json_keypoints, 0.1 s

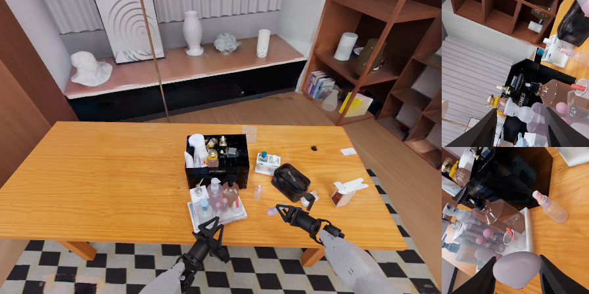R 588 -182 174, 71 61 -34, 23 -66 -72, 39. L 499 73 223, 83 -56 2, -19 -31 -93, 45. Base. Camera 158 61 999, 68 1 -73, 0 -100 0
{"right": {"points": [502.4, -255.7, 214.8, 581.0, -162.5, 194.9, 594.3, -201.4, 152.7]}, "left": {"points": [399.5, 140.5, 220.2, 492.9, 63.2, 192.7, 504.9, 83.4, 252.8]}, "base": [0.0, 0.0, 0.000]}

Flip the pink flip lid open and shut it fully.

{"right": {"points": [519.7, -265.2, 215.0, 603.8, -191.6, 170.4, 609.0, -207.1, 158.9]}, "left": {"points": [385.7, 175.9, 223.3, 479.2, 99.4, 193.5, 491.3, 118.4, 255.2]}}
